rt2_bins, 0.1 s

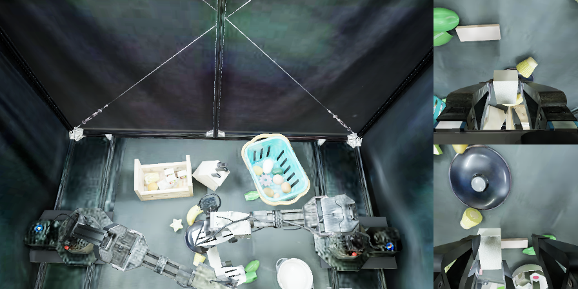R -32 -16 120, -7 -5 -100, 29 -96 3, 67. L -103 -11 102, 36 11 -93, -27 96 2, 35. Camera -213 9 1225, 45 -1 -90, 2 -100 2

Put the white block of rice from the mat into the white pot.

0 128 128 128 128 128 128 0 128 129 128 128 128 128 178
